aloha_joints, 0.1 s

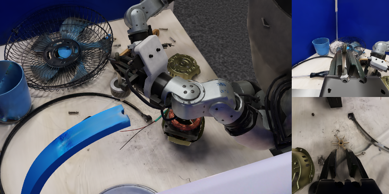R joints -36 -62 43 20 24 -15 64, 234 -161 17, 1 69 -73, 100 -3 -1, 19. L joints -41 1 -7 -24 -2 52 -40, 330 -58 211, 53 -85 -6, -85 -53 1, 8. Camera 418 430 668, -19 -63 -75, -96 29 0
[-0.716, 0.018, -0.120, -0.422, -0.039, 0.912, -0.696, 0.09, -0.627, -1.074, 0.748, 0.347, 0.417, -0.262, 1.111, 0.23]

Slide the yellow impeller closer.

[-0.716, 0.018, -0.120, -0.422, -0.039, 0.912, -0.696, 0.00, -0.610, -1.085, 0.747, 0.219, 0.429, -0.144, 1.020, 0.00]
